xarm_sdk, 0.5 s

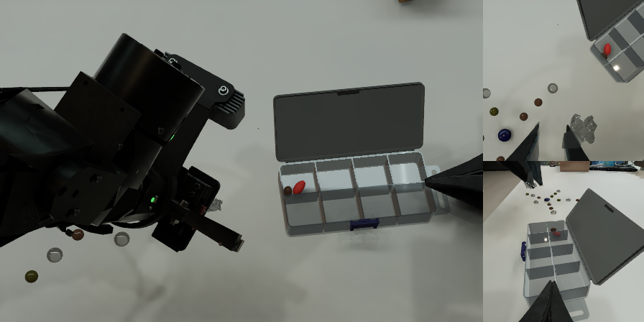R 354 -184 30, 9 97 -23, 100 -9 -1, 0. L 324 48 67, 37 -25 -89, -56 -83 0, 23. Camera 5 0 695, 49 -1 -87, -1 -100 0
right.set_servo_cartesian([354.0, -184.0, 29.5, -178.2, -76.8, 83.1])
right.set_gripper_position(0)
left.set_servo_cartesian([324.1, 47.9, 67.2, -179.8, -26.7, -34.4])
left.set_gripper_position(215)

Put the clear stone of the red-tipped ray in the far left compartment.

right.set_servo_cartesian([350.5, -186.3, 17.2, -177.9, -73.4, 83.3])
left.set_servo_cartesian([303.3, 108.2, 41.6, -180.6, -27.4, -35.8])
left.set_gripper_position(224)
